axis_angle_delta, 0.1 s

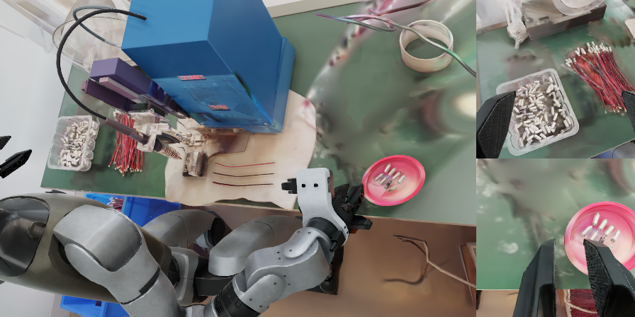R 121 -394 63, 71 -19 -68, 0 -96 27, 20. L 170 278 195, 77 -30 -57, -37 -93 -1, 82. Camera -3 -550 722, 23 47 -85, 11 -88 -46

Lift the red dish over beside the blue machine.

right position: 0.3 -0.2 -0.8; rotation: 0.64 0.10 0.76 0.2
